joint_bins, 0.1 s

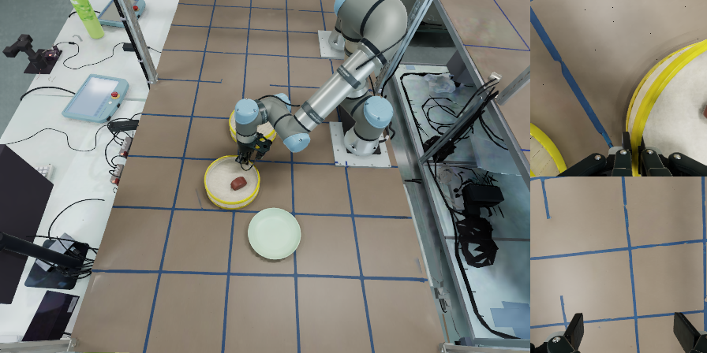R joints 92 -90 89 -91 -90 7, 496 -223 339, 0 0 -100, -9 -100 0, 89. L joints -59 -108 -116 -46 89 -120, 512 514 52, 0 0 -100, 50 87 0, 8. Camera 469 1130 1012, -3 -49 -87, -100 -2 5

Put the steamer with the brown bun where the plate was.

128 128 128 128 128 128 255 128 128 128 128 128 128 12
